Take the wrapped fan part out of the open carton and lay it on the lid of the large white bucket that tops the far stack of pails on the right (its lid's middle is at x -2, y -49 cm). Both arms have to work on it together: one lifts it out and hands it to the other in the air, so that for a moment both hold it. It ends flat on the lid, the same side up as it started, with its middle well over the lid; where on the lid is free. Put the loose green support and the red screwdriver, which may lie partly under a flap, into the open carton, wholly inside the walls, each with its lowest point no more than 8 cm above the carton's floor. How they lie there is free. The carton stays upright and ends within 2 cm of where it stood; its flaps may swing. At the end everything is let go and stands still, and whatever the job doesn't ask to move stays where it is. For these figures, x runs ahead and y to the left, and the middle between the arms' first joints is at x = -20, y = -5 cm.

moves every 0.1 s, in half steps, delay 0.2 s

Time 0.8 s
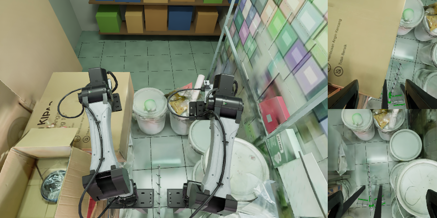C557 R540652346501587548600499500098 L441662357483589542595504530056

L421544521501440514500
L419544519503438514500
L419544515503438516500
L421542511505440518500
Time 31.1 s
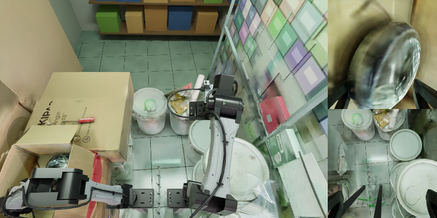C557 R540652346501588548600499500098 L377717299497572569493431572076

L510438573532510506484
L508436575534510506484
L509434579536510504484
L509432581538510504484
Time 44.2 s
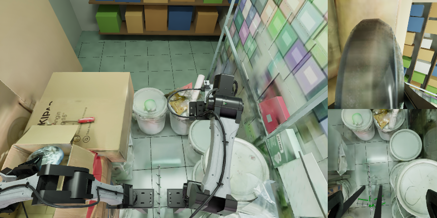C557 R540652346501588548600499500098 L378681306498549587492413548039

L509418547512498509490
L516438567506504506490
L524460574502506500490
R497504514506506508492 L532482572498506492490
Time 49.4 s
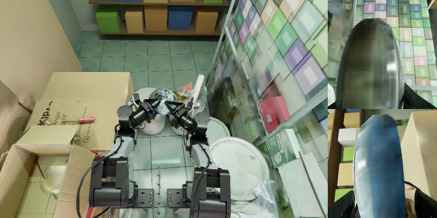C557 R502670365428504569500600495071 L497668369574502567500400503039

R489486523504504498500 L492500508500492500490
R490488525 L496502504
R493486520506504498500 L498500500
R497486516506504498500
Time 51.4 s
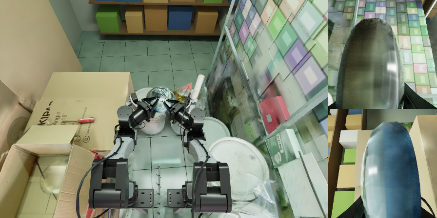C557 R499667369430503571501600497037 L494667371569501572500400502038

hold
L502500500500502500527
L502500500500502500527
L502502500500502500516
L500502502
L500504502
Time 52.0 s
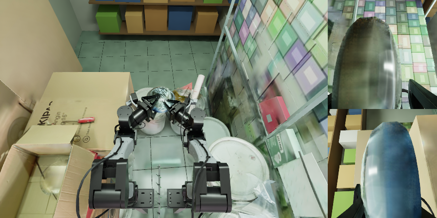C557 R499667369430503571501600497037 L495667370570501571500400502064

L500504502
L500504504
L500504504
L479504483
L458504461
L443504445
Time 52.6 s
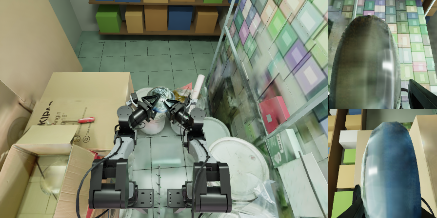C557 R499668369430503571501600497037 L495667370571501571500400501064

R527510510496508496490 L437502452496496502500
R553522521494516494490 L432504468490494501500
R568528528493520490490 L431504478490492501500
R582530531493524488490 L432492504494488506500
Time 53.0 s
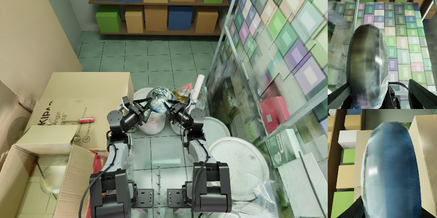C557 R500669369430504571502600496037 L485666365568502573499400503064

R584530529493524488490 L436484526492484508500
R582520529497524488490 L435474544493482510500
R585518525497522488490 L431476556493478512500
R589518523495522488490 L426484562489474513500
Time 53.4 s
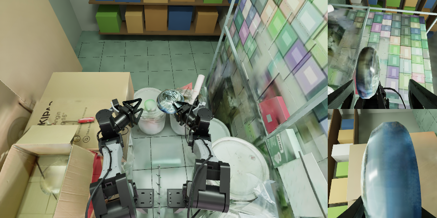C557 R512676372440513579506599488037 L474667365562509578498401513064

R587514521497522488490 L426488562489472515500
R587508519499520486490 L420488561489470517500
R589506517497520486490 L416492557485470519500
R587504515497520486490 L417496553485470519500
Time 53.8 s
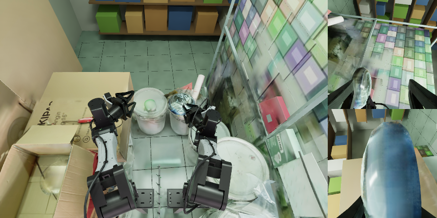C557 R524682374450521584508598481037 L466665372556518581500402522064

R587502511499518486490 L415498547485472521500
R590504507499518488490 L415500541483472521500
R590504503497518488490 L418502537483474521500
R588506499495518490490 L418502531481476523500
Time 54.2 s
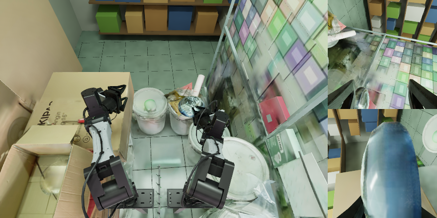C557 R539688374463529588511596473037 L454665380543532584502406535064

R588504495495518488490 L416506525479476523500
R587504493497516488490 L419506521480478525500
R587506489495516490490 L421510515478480525500
R587506485495516490490 L421512509475482523500
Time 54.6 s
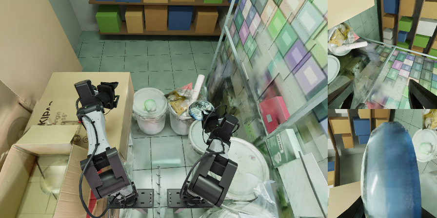C557 R552694371474537589510593465037 L445665384532546583504412548064

R585504483495516490490 L424514505475482523500
R585504479495516490490 L424514501476484525500
R584506475492516492490 L428516494475486525500
R582506473492514492490 L428516492473486522500
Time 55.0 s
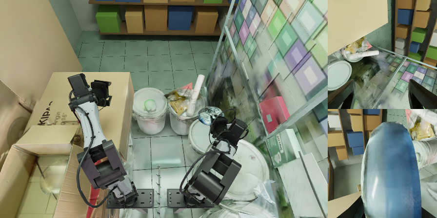C557 R564699366484544589508590457037 L436667385523560576507421561064

R580506469492514492490 L431518488471486522500
R580504465492514492490 L433520484471488522500
R576504462494514494490 L435522482471488520500
R575504458494512494490 L435524478471488520492
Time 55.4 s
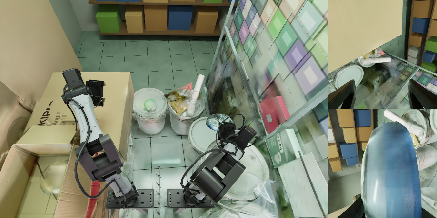C557 R575704359493551586505586449037 L428669383515573567508432573064

R571506454492512496490 L437524474469488520492
R569504454492512496490 L442524472469490520491
R567504452494512496490 L442526472467490520495
R565506448494512496490 L442528468465490520500
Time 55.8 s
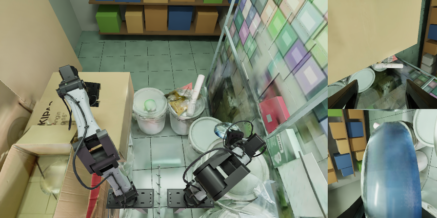C557 R585709350501558582499582442037 L423672379508583555509445583056

R561508446494512498490 L444530469467490520500
R559514445494510498490 L446532469467490520500
R557518445496510498490 L448534469465488520500
R553520449496508500490 L450534469467488520500
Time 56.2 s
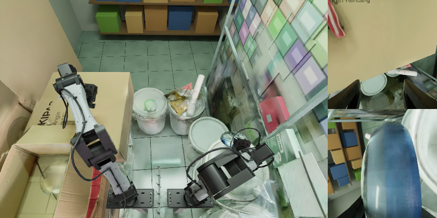C557 R593714340507563577493578437037 L418675375502592540509460591052

R547534457498506500490 L452538473467486522500
R546544465500504498490 L455542475467484522500
R542548468 L457542479467482522500
R535556476 L459548482467480524500
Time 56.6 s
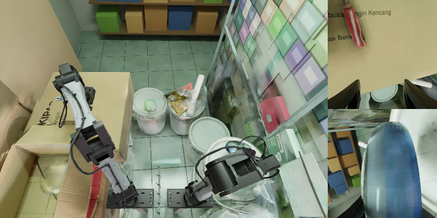C557 R599721331511567573488574434037 L412680371494596526507475597052

R533560484 L463550484468482526500
R529562490506498500490 L465548484468482526500
R520544495508498502490 L465556482473484522500
R518524501508498500490 L465562484477488519500
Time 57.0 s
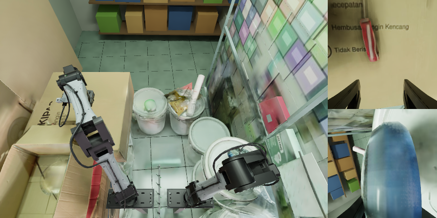C557 R604732326513568572488573433037 L408686369486598513502488599052

R520508505510498499490 L471562482481490517500
R520498505510498499490 L481552479481492511500
R516498505510498501490 L485548479484494507500
R514502503508500500490 L487544483486496505500
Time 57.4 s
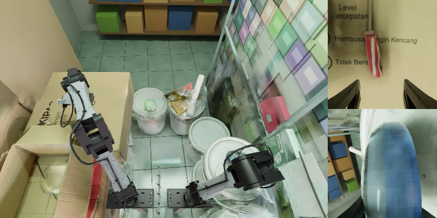C557 R604740325513569572487573432037 L404693369476597505498495600052

R514504503508500500490 L487546483486496505500
R512506501506500502490 L487546481486496503500
R508506498504500504490 L487546481486496503500
R508508498 L489544481488496503500
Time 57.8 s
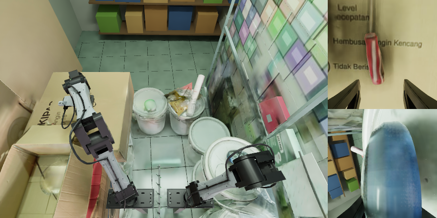C557 R605740326513567573489574434037 L403696369475597504497496600052

R508510498 L489544481488496503500
R508512498 L489540479486498503500
R508512496 L489532479486496503500
R506510496 L489528479488496503500
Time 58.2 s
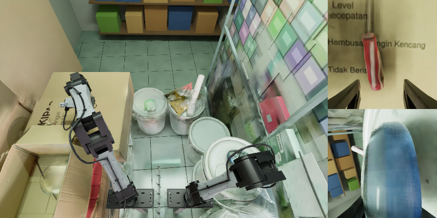C557 R606741326513566574490575434037 L403700369475597503497496600052

R506510494 L489528479488496503500
R506510494 L489526479488498503500
R506510494 L489524479488498503500
R504510494 L489520483490498503500
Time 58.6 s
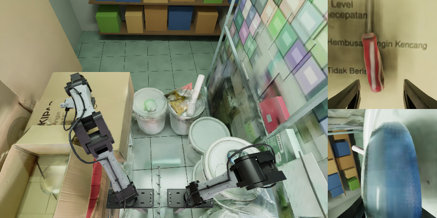C557 R606741326512566574490575435037 L403701369475597503497496600052

R502508494 L491514487492498502500
R502506494 L492506494
R500506494 L496502496
R500506494
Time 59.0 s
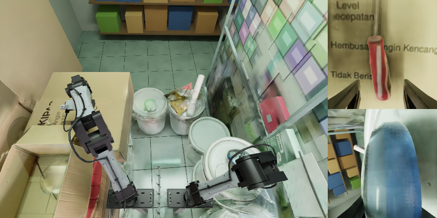C557 R606741327512565575489576436037 L401704367474596498496501600052

R500506494
R500506494
R500506494
R500506496
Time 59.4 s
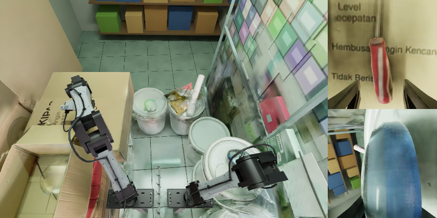C557 R606741327511565576489576436037 L401704367473596497496502600052

R500506496
R500506496 L502496502
R500504496 L502496502
R500504496 L500496502
R500504496 L500496504
R500504496 L500496504
R500504496 L500496504
R497512486498502500528 L496508502502506500492
R495520476498502500528 L492518500502512500492
R490522473502498500516 L492528498502510500495
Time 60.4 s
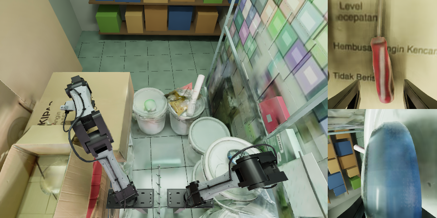C557 R607742326512566575488576435042 L401704366474596497496502600050

R483508491512490499500 L497534490498508498500
R480506501518488497500 L498532492
R480510507520486495500 L498532494
R480502499520486495500 L502526494
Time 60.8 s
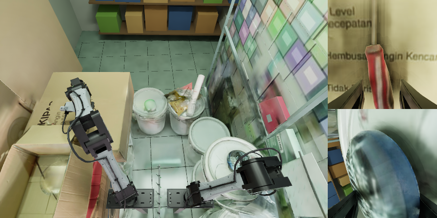C557 R608750318515572567482569430063 L399708367472596499500501600044

R475498486518488497500 L504518494
R475492475516488497500 L506516494498500496492
R474492464514490497500 L506516494498500496492
R474474462512490497500 L506516494498500496484
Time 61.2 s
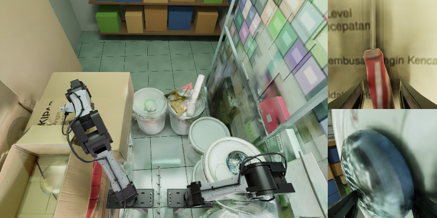C557 R607752314515569571484572432064 L398709367472596500501501600042

R478458465510490495500 L506514494498500496484
R489430475509490490500 L506512496498500496484
R507402488509490481500 L506510496498500496485
R524392503514490473500 L506510496498500496492
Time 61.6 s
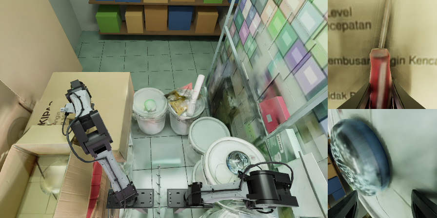C557 R601752304509570571477571433063 L398710367472596500501501600024

R547412487508496472492 L506510496498500496492
R556438467501502480492 L506508496498500496492
R565452456495506484484 L506508496
R567450448491508483484 L504476496502500500490
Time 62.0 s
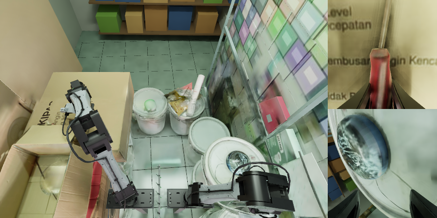C557 R600745298508574567477567429058 L398710367472596500501501600024

R563450446489508485488 L504446496506500502490
R559450443489508485495 L502422500510500507490
R560448439489508483500 L498394506514500509490
R556448437489508485500 L489366519523500515490
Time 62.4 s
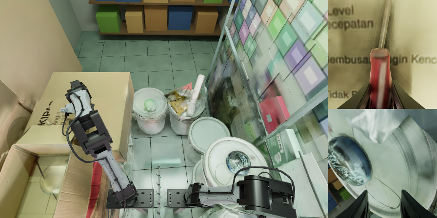C557 R604744288508581558470558424039 L398710366473596499501501600024

R556448439489508485500 L482346527529500520490
R554450437489508487500 L479336523531498524490
R552454435489508489500 L475334517533496524490
R550458437489508489500 L473342512531494524490
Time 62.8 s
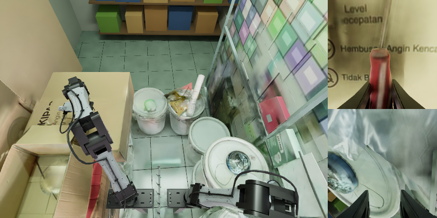C557 R608743272508589545461544419037 L401701364476597497501503600024

R546466437488506491500 L462360492527482522490
R538476436490506495500 L451374475527472522490
R536480440492506496500 L448386463525468520490
R536482438492508496500 L445398455523464519490
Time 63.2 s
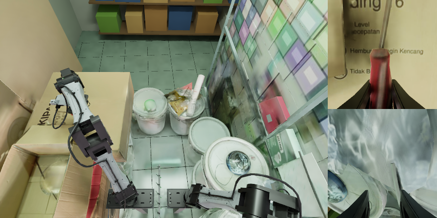C557 R611740260508594533455533417037 L399689364472596503500497600024

R536484436492508498500 L447408453523462521490
R538484438492508498500 L449416453521462521490
R536488436492508498500 L451422447519462521490
R534490434490508497500 L451428441517460519490
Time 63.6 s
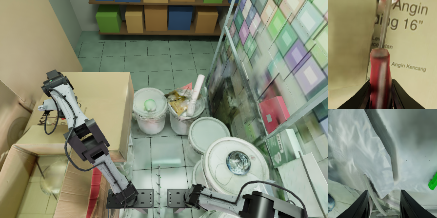C557 R612740244501598522447519417037 L390684356471596501481493598024

R532492436492506496500 L456432439513462519490
R526494435492508498500 L460438436511460519490
R524494433492508500500 L462442434511460519490
R524496437492506498500 L464442436509460519490
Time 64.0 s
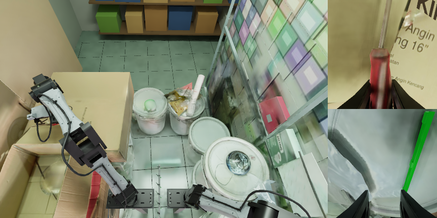C557 R612742230495599512441507419037 L383681348470595499463489592024

R525512447494506496500 L460442426509456519490
R522530459496504494500 L461442418509454521490
R525526481500502492500 L470442434509462521490
R530536498505500488500 L470440430509460521490
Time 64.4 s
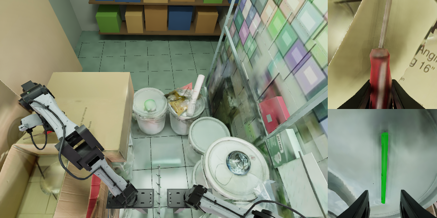C557 R610745217488599504437495422037 L378681339471596494446489583024

R542542504505498482500 L470442426509458521490
R543530511507498480500 L476444434507464520490
R537512518509498483500 L476444428505460520490
R537496518511498483500 L479444423505458520490
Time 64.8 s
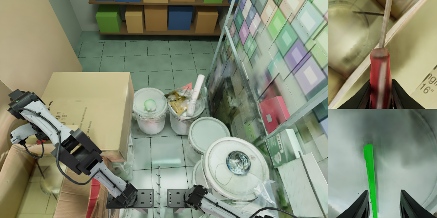C557 R609753214485599501437491423037 L374681330472595491433487573024

R535492520511498483500 L482446433505464520490
R535492520511498483500 L482444425505460522490
R535492520511498483500 L485444421505456522490
R535492520511498483500 L486444435503464522490
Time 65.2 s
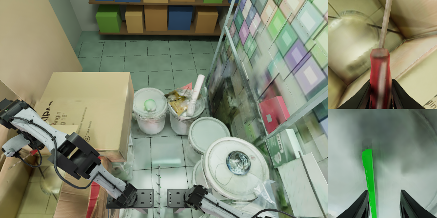C557 R609755214484599501437491423037 L371681318473595486419486557024

R533492520511500485500 L486446427501460522490
R529492520511500487500 L491450421501458522490
R525490516509500488500 L492450431501464520490
R521490511507500490500 L490458427501462520490
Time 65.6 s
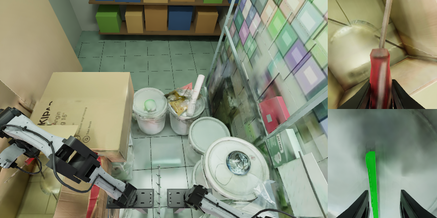C557 R610755214487599502437493423037 L369681308475595482410484541024

R516490505502500492500 L492468425501460520490
R512490499 L492470431499464520490
R508490496 L489488441499470520490
R506490496 L489504449497476520490
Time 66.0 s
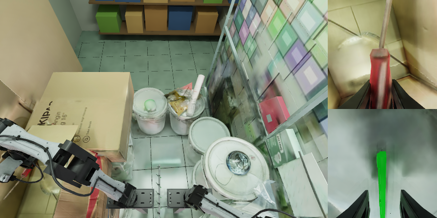C557 R612755216490599506436498423037 L368683297479595478404484523024

R504492496 L493514449497478516490
R504492496 L495522458495484512490
R504492496 L490526469495490512490
R504492496 L489528477495494512490
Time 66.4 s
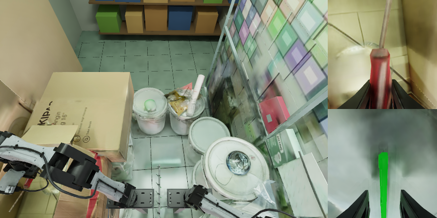C557 R612755216491599506436499423037 L367692290482595476402484511024

R504492496 L487534479495496512490
R502494498 L485542479494496508490
L485544481494498506490
L483548483494498504490
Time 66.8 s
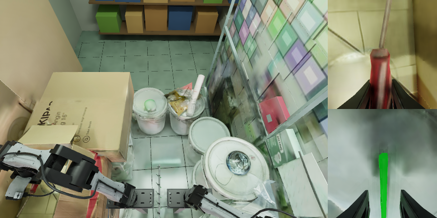C557 R612754216492599506436499423037 L367703287482595476402484508024

L485548483492500502490
L485538485494500504490
L485524487494500506490
L485514489494500506490
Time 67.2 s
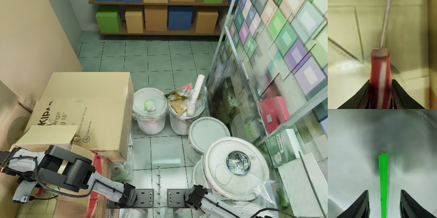C557 R613754216492600506436499423037 L367715286484596475401486507024

L484508493494502506490
L484506493496502508490
L484496493496500508490
L484494493496500508490
